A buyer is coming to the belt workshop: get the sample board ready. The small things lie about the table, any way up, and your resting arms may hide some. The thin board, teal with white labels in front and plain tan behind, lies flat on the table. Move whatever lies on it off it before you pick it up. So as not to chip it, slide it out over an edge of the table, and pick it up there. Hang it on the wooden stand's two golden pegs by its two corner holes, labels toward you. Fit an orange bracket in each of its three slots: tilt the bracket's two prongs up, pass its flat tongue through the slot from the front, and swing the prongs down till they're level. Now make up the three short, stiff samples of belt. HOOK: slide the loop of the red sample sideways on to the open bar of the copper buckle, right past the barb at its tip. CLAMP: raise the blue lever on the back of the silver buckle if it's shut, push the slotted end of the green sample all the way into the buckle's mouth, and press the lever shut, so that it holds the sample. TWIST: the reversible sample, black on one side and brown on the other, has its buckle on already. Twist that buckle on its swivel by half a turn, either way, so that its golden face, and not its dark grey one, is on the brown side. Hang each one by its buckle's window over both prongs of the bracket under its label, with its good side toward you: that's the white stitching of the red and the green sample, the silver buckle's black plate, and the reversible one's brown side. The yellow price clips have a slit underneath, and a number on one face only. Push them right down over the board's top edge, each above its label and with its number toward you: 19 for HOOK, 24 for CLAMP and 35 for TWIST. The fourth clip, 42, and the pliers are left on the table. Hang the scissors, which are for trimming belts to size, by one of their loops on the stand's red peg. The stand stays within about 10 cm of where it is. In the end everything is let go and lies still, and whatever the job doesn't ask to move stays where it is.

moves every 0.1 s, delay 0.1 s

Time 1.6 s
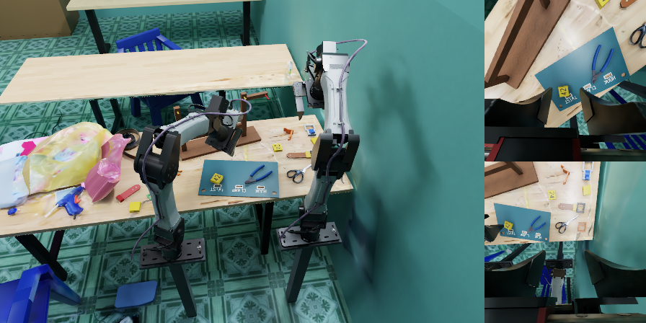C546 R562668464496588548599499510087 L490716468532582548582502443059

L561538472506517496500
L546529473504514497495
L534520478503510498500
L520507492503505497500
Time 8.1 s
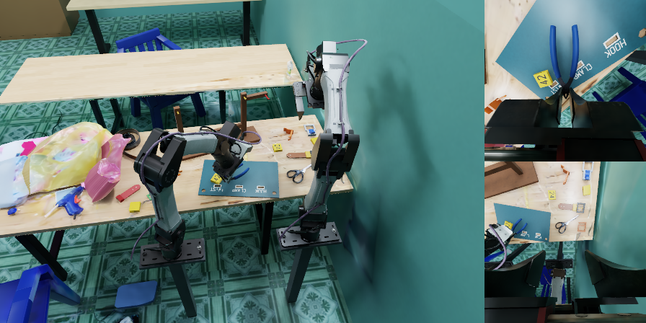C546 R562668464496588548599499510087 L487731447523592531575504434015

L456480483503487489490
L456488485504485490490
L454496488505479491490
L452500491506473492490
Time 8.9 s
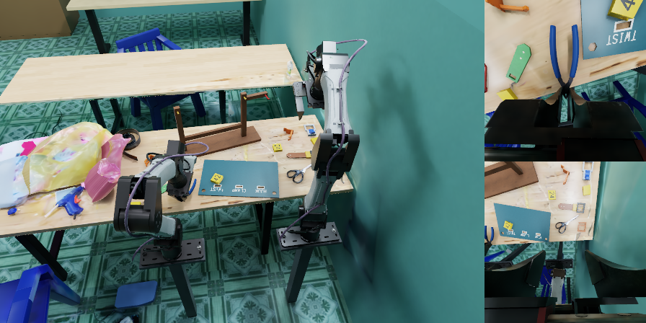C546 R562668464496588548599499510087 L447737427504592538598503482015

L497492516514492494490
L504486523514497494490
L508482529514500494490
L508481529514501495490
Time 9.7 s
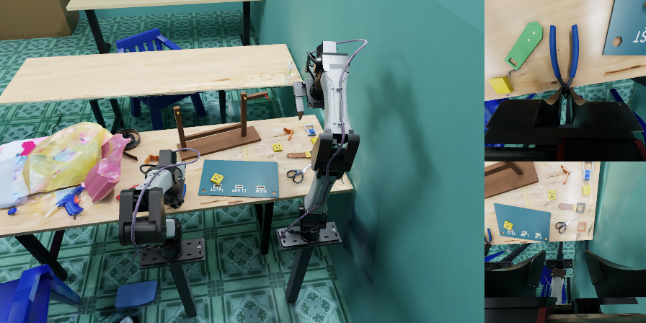C546 R562668464496588548599499510087 L442740425499591542600504495015

L507501518507502495490
L507504515506502495490
L507502516507502495490
L508501517507502496490
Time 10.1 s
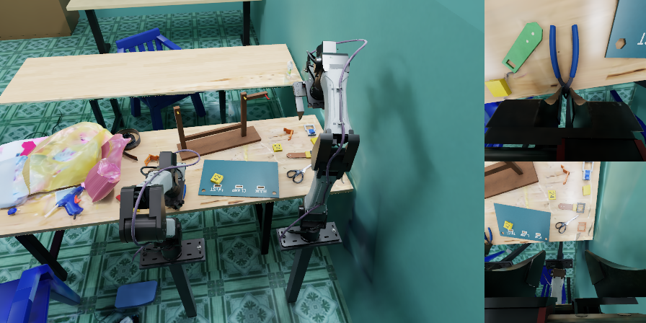C546 R562668464496588548599499510087 L442742425498590543600504495015

L508500517507502496490
L508498517506502495490
L508498515506502495490
L508498515506503495490
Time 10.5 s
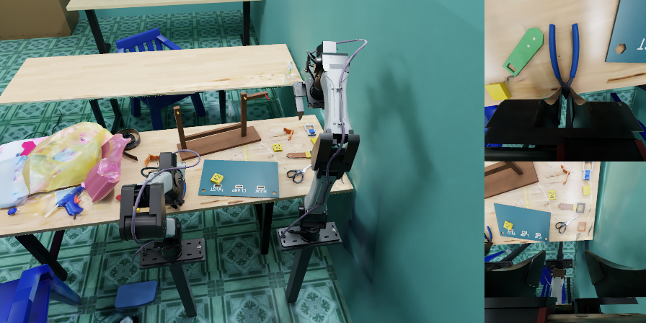C546 R562668464496588548599499510087 L442743427498589545600504496015

L508497514506503496490
L508498513505503496490
L508498511504503496490
L508498511504503496490
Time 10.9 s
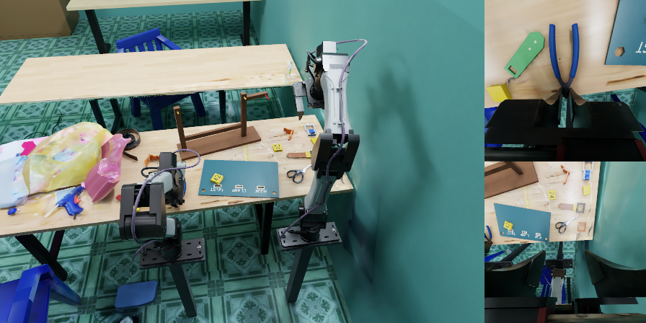C546 R562668464496588548599499510087 L442743428498588547600504496015

L508497511504503496490
L508497510504503496490
L508497509504503496490
L507498507503502496490
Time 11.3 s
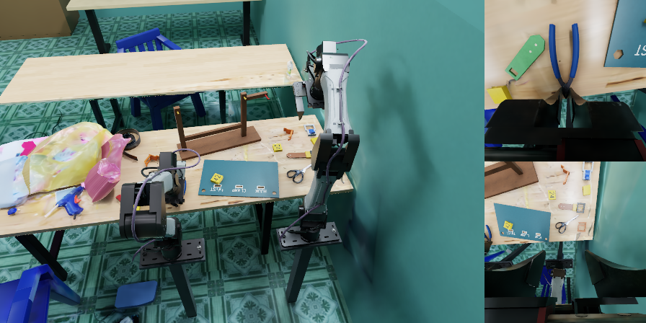C546 R562668464496588548599499510087 L442743429499588548600504496015

L506499504501502496490
L504499502
L503499500
hold
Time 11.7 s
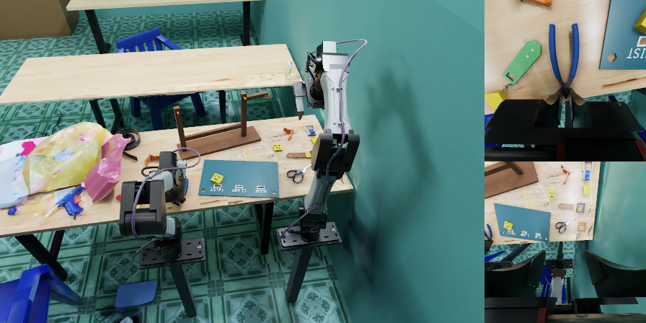C546 R562668464496588548599499510087 L443743431502587549600501494015

hold
L498499500
L498499499
L498499500
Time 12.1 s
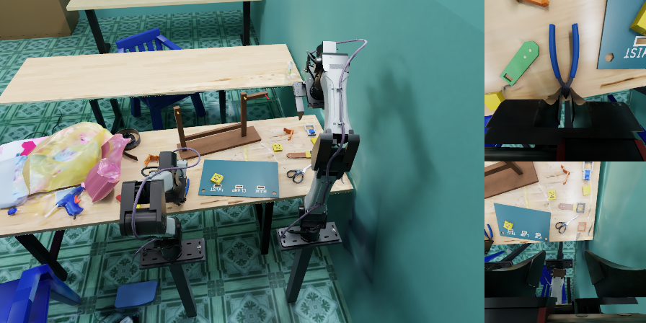C546 R562668464496588548599499510087 L444743431504587549600500493015

L498499500
L498499500
L498499500
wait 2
L499498500500500501514
L500498500500500502508
L500500496498500501519
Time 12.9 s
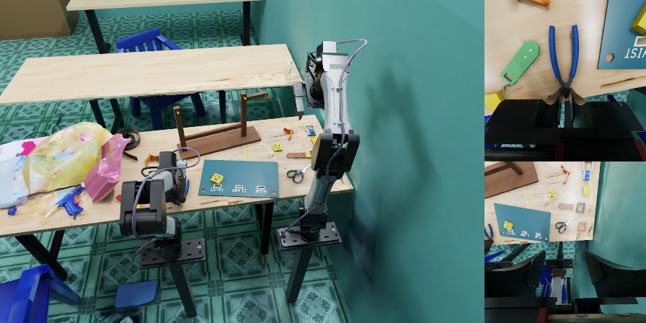C546 R562668464496588548599499510087 L444743431504587549600500493020

L501501493497500501511
L500493489496500501508
L500485485495500500500
L499473488498500501500
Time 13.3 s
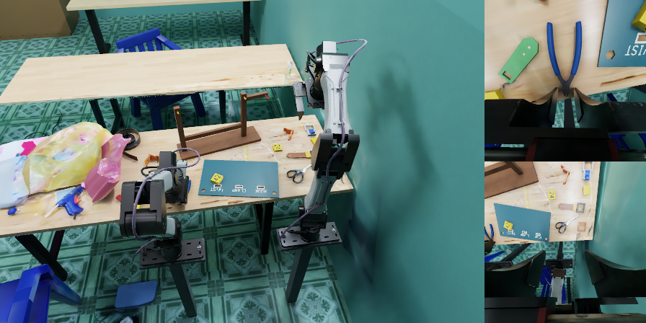C546 R562668464496588548599499510087 L444743429504588547600499493035

L499465492501500501500
L499469494502500501500
L498475495502500501500
L497489492499501503500
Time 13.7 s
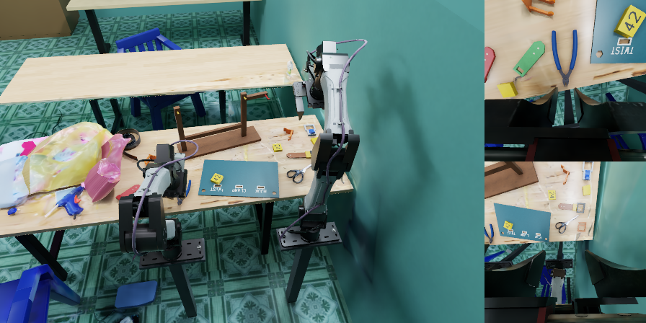C546 R562668464496588548599499510087 L444732429504586550600500493035

L496496491497502504500
L501496496494514508500
L506492501493525512500
L516482515493537516500
